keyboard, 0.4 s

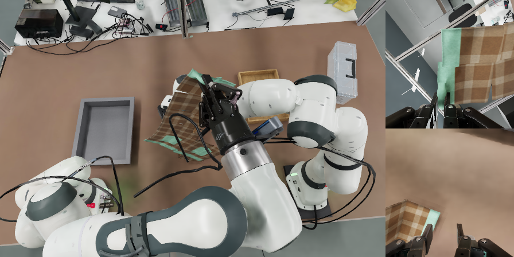R -82 1076 427, -13 97 -22, -42 15 90, 40. L 23 450 299, -37 2 93, -48 85 -21, 12. Camera 1201, -1 92 38, 100 1 0

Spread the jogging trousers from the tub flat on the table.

R> x1 L> x11
